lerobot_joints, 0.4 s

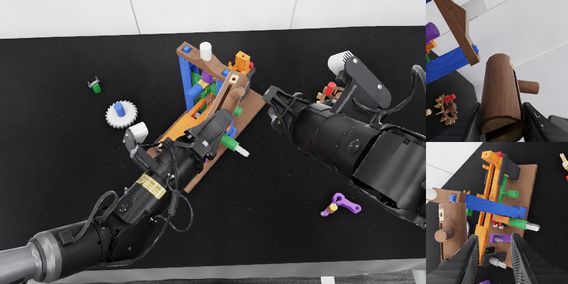R joints 52 69 -71 -31 58 97, 265 -106 277, 69 24 -68, -34 -72 -61, 26. L joints -59 82 -38 -24 -45 -44, 281 -10 241, 75 -66 2, -30 -32 90, 34. Camera 2 -3 704, 47 0 -88, -4 -100 -2
{"right_j1.pos": 52.3, "right_j2.pos": 69.4, "right_j3.pos": -71.0, "right_j4.pos": -30.6, "right_j5.pos": 58.0, "right_j6.pos": 97.0, "right_grip.pos": 26, "left_j1.pos": -58.5, "left_j2.pos": 81.8, "left_j3.pos": -37.6, "left_j4.pos": -24.0, "left_j5.pos": -44.7, "left_j6.pos": -44.3, "left_grip.pos": 34}

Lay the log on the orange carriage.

{"right_j1.pos": 50.5, "right_j2.pos": 72.6, "right_j3.pos": -74.5, "right_j4.pos": -22.4, "right_j5.pos": 59.0, "right_j6.pos": 97.9, "right_grip.pos": 27, "left_j1.pos": -47.1, "left_j2.pos": 72.3, "left_j3.pos": -26.8, "left_j4.pos": -0.2, "left_j5.pos": -46.9, "left_j6.pos": -62.7, "left_grip.pos": 0}
